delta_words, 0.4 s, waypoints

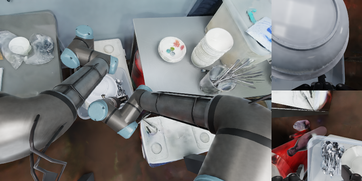R -5 800 222, 25 89 38, -87 38 -31, 74. L -197 804 378, -11 97 -21, -92 -18 -35, 0. Camera 701, 11 93 34, 99 -11 0

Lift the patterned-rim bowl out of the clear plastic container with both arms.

R right 10 up 29 near 4 tipaway 1 cw 1 tipleft 1 close 1 L right 20 up 25 near 8 tipnear 1 cw 1 tipright 1
